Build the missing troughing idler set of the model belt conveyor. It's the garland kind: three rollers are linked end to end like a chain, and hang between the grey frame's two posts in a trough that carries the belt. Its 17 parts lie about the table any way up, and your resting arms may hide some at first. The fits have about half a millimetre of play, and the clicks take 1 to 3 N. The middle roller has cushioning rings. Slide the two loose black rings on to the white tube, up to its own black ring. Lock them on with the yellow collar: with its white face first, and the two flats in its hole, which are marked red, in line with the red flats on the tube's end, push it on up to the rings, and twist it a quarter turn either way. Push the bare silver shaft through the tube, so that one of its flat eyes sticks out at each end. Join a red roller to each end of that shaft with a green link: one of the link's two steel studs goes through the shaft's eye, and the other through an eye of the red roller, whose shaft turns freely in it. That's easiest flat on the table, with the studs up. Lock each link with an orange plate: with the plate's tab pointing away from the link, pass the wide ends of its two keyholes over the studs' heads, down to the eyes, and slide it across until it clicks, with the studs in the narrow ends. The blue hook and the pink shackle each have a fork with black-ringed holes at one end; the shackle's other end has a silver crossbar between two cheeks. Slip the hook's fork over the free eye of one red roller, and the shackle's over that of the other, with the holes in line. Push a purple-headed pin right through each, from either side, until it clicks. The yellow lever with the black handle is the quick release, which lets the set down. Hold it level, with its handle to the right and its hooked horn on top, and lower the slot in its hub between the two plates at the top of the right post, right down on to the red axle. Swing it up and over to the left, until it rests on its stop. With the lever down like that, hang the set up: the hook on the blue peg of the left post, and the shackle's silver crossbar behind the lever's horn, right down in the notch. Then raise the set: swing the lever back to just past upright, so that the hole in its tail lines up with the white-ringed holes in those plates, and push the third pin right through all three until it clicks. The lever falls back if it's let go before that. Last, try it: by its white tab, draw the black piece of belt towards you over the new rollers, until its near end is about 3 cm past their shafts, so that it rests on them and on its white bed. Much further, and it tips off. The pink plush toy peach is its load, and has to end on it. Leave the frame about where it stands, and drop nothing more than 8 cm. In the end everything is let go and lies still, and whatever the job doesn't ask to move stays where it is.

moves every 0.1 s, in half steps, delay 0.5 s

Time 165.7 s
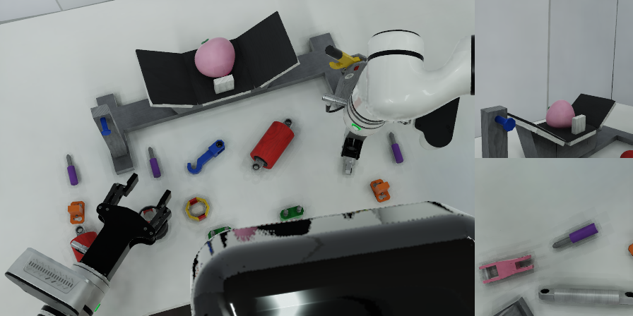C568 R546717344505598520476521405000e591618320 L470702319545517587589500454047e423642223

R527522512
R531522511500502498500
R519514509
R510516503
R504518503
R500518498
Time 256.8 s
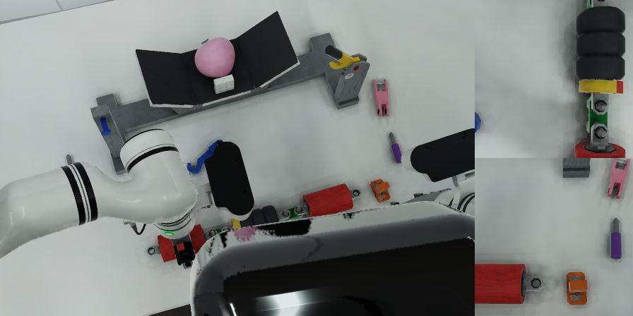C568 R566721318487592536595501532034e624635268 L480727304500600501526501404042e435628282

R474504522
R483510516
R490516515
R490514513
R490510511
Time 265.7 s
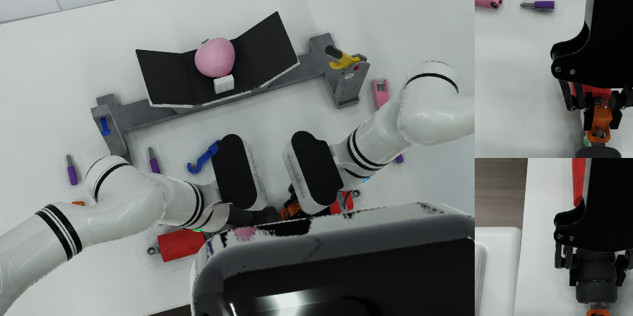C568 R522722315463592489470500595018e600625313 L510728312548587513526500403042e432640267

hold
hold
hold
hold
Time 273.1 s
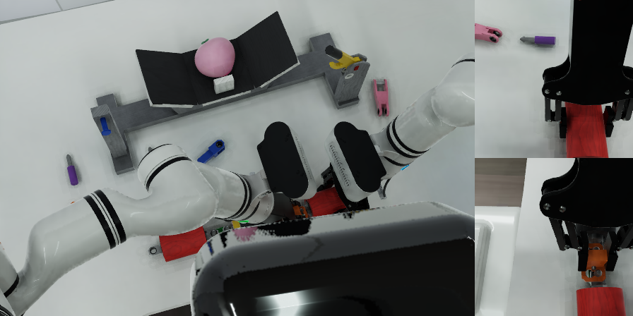C568 R537727319465593487468501595042e607624310 L524722314548587515530500404017e441640274

R497498506 L503496509
R499498506 L503496509
R499480506 L493470507502496498500
R499460506 L485442504500492500500
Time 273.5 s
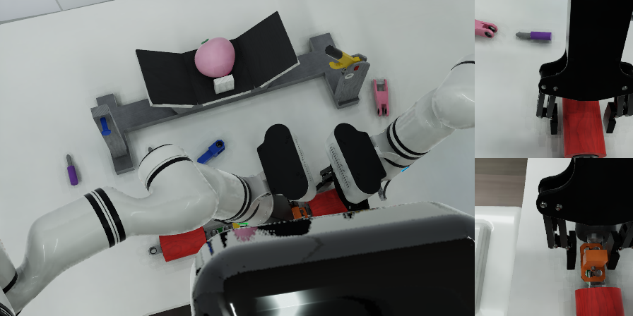C568 R537727319465593488468501595054e608624310 L524723313547587514529499404029e441639274

R500452510 L457456506499482504500
R503452509 L433478504497474506500
R501466506 L443494504497478506500
R501486506 L447492506497478504500
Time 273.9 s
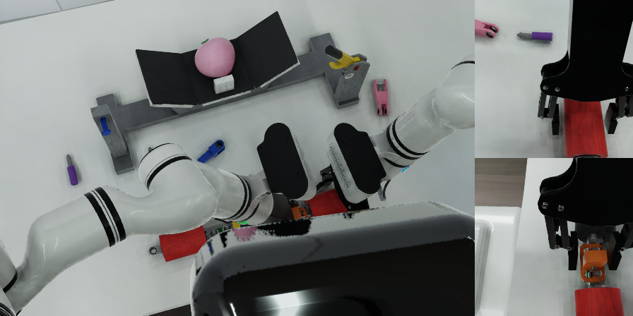C568 R537726319465593487468501595054e608622310 L524720313547587514530498405029e439639274

R501498506 L439490501497474504500
R499498506 L447494504499480504500
R499498504 L449496502497480504500
R499498504 L439492503497472504500e480510459
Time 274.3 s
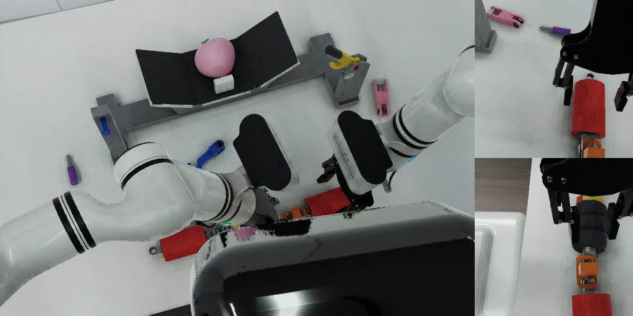C568 R537717320465593488468500595054e610618311 L513715312542589517544497411029e432637271

R499498506 L449496504499478504500e487512464
R499498506 L449498501497478504500
R499498504 L437496501497472504500
R499498504 L447498502499478504500
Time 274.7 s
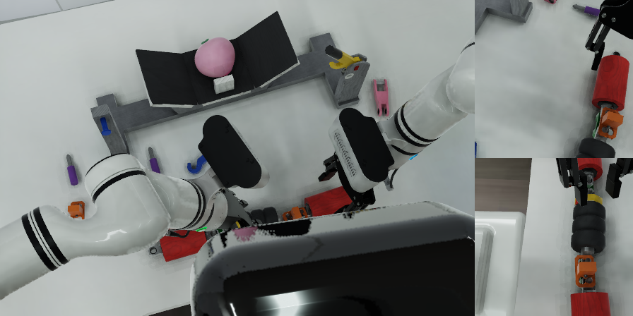C568 R537717320465593488468500595054e611617311 L503713311537591521559495419029e427638266

R499500506 L449500501502478502500
R499500506 L439498501502472502500
R499498504 L445500502500478502500
R497498504 L447500502502480502500e494508459
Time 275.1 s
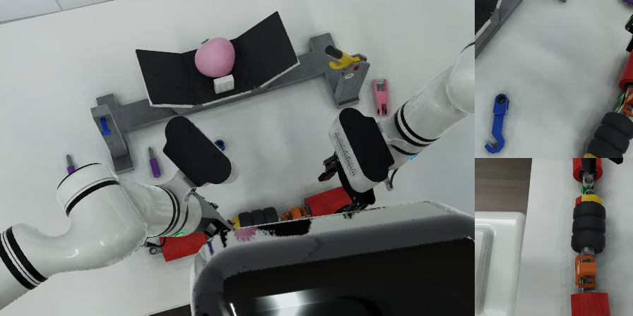C568 R537717320465593488468500595054e611617311 L491713310529593524573495432029e424639259

R497498504 L437502501502472502500e498512449
R499500506 L452504497500478502500
R499500506 L452504499502478502500
R499498504 L437504501504472501500
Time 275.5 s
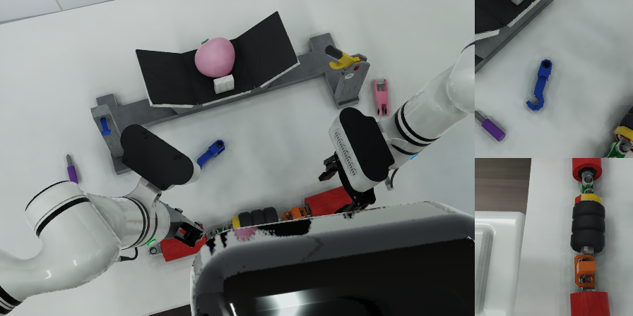C568 R537717320465593488468500595054e611617311 L480713309523593527583496444029e420639251

R497498504 L447504502502478502500
R499498504 L449504502502478502500
R499500506 L437506501504472501500
R499500506 L445506500504478501500e506506458
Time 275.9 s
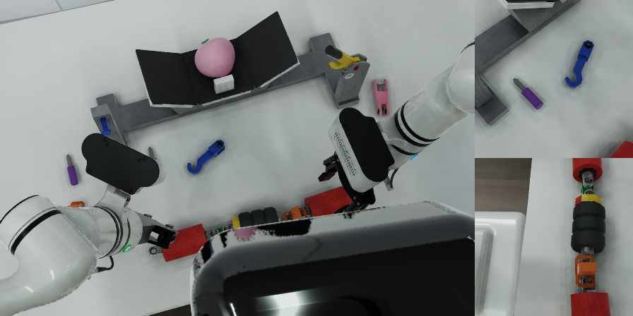C568 R537717320465593488468500595054e611617311 L470714308517594530591496460029e419640244

R499498504 L449508501504480503500e512508461
R497498504 L451508501504476501500
R499498504 L452508499504478501500
R499498506 L471502504504488501500
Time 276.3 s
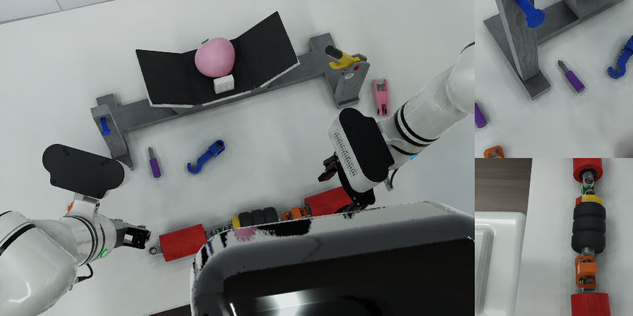C568 R537717320465593488468500595054e611617311 L457716306510594533597497478029e419640236

R499500506 L473502504504490501500
R499500504 L473502506504488501500
R499498504 L469504503504488503500
R499498504 L477500507504492501500
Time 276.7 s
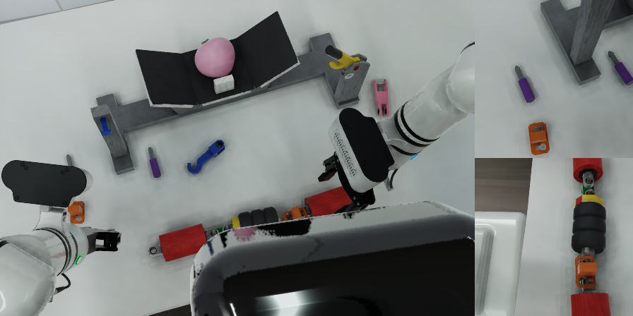C568 R537717320465593488468500595054e611617311 L448718305504594535600498492029e420640229

R499500504 L483500506504492501500
R499500504 L485500506502494500500e509506491
R499500504 L487500506502496500500
R499498506 L489500504502494500500
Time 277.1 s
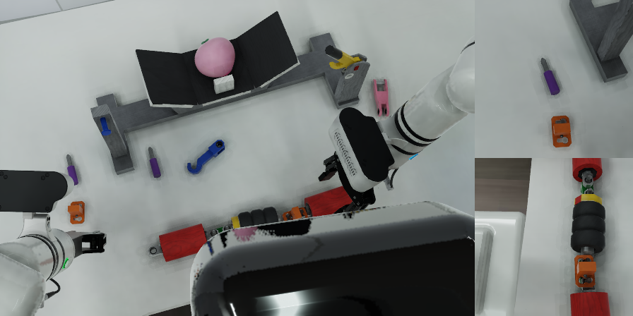C568 R537717320465593488468500595054e611617311 L443719305501593536600499500029e420640226

R499498506 L489500504504494501500
L487498506504496501500
L491498507
L495496507
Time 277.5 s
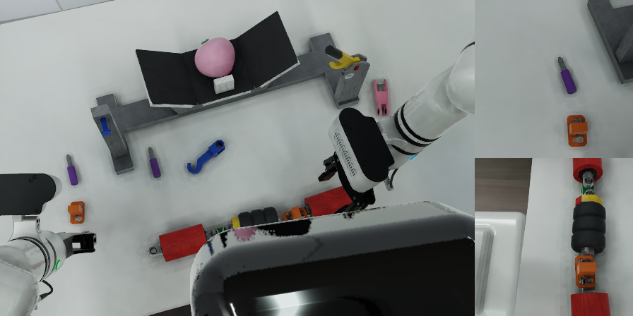C568 R537717320465593488468500595054e611617311 L440720304499593536600499504029e421641224

L497496506
L497496508
L497496508
L497496508
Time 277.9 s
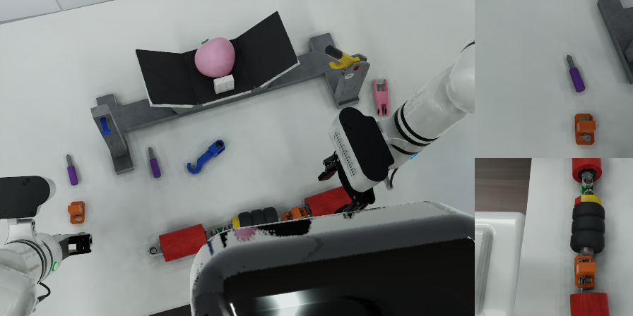C568 R537717320465593488468500595054e611617311 L438720304498593537600499507029e422641223

L497496508
L497496508
L497496508
L497498506
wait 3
L498506526
L497512548
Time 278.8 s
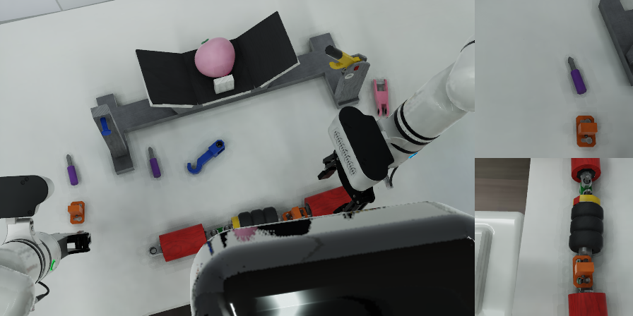C568 R537717320465593488468500595054e610617311 L438720305498593538600499507029e422641224

L504506539
L505510531
L502516529
L505514533
L506512527
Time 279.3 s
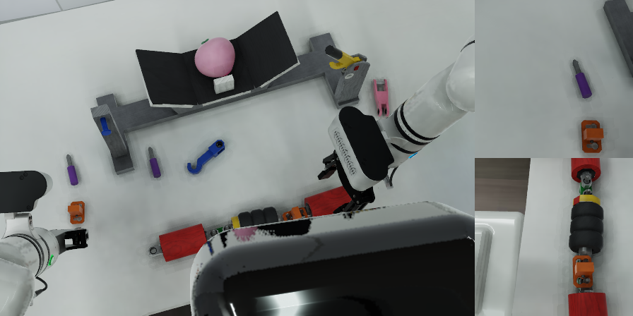C568 R537717320465593488468500595054e610617311 L436721309497593537600500507029e422642227

L506512517
L504512511
L505512507e514510502
L505510505e514510502
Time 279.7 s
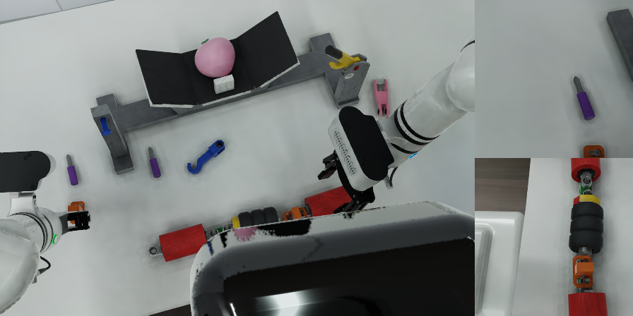C568 R537717320465593488468500595054e610617311 L436724315497593538600500507029e422643233

L506510503
L502508502
L501508504
L503508505
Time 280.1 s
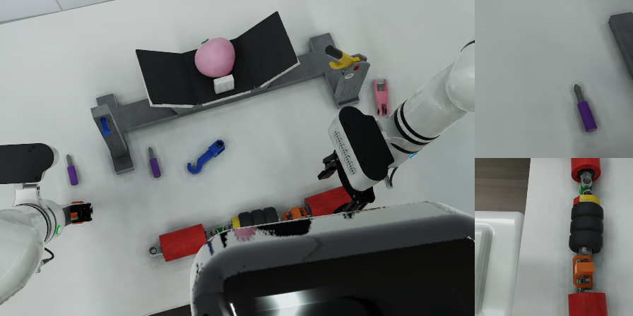C568 R537717320465593488468500595054e610617311 L436726318498593538600500507029e423644235

L504506503500500500471
L504502503500500500471
L504500503500500498484
L502500500500500498484
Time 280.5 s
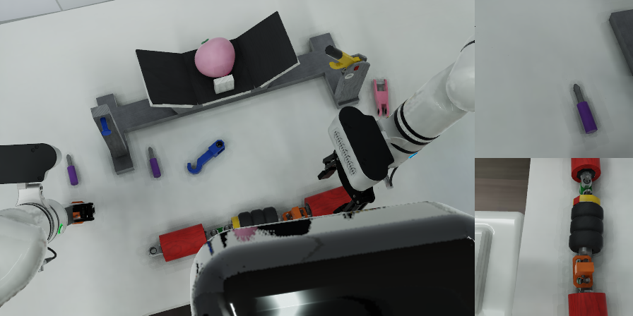C568 R537717320465593488468500595054e610617311 L436728318498593538600499507029e425645236

L502500500500500500484
hold
hold
hold
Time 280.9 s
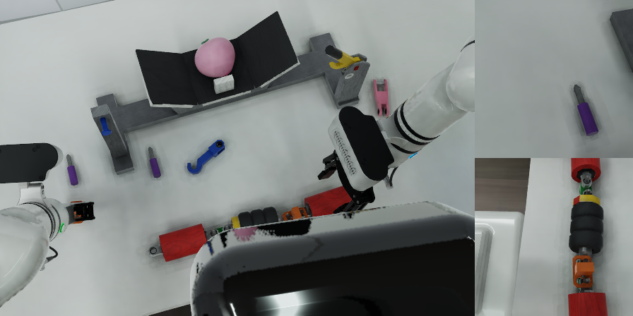C568 R537717320465593488468500595054e610617311 L436729319498593538600499507017e425645236

hold
hold
hold
hold
